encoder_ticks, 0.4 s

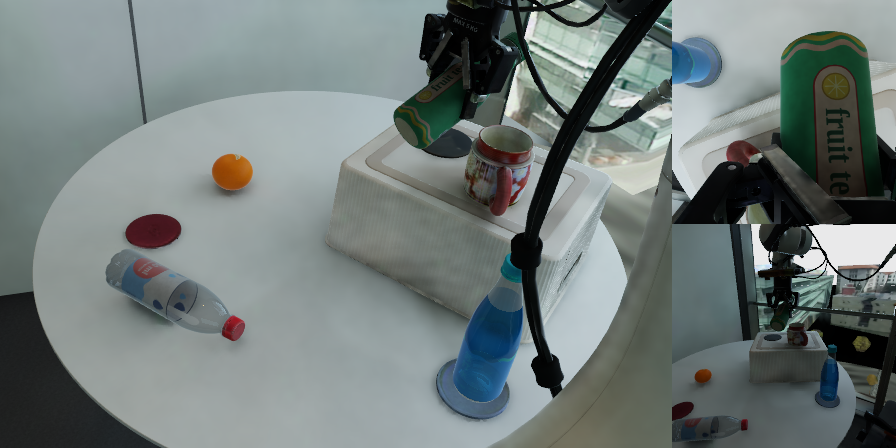R joints -4 15 -4 -98 7 106 53, 604 -55 316, -11 12 -99, 90 44 -5, 63. Camera -123 217 702, 77 -14 -62, -12 -99 8
2004,2218,2001,938,2125,3257,2654,63

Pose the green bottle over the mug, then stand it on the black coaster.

2094,2221,1984,908,1878,3400,2875,23
